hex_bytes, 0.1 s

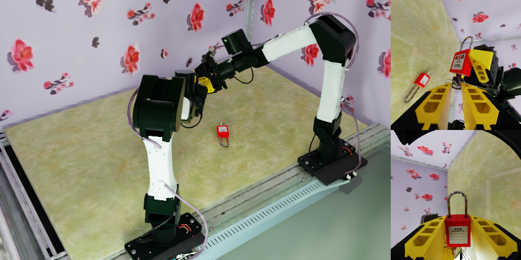R 4 717 1236, -89 44 -11, 39 87 29, 38. L 18 719 1172, 31 33 89, 21 -94 27, 17. Camera 900, 0 59 81, 100 0 0

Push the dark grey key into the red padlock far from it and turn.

7FE80580080B7F87FCFFF8008008007F77FF7FAFFF
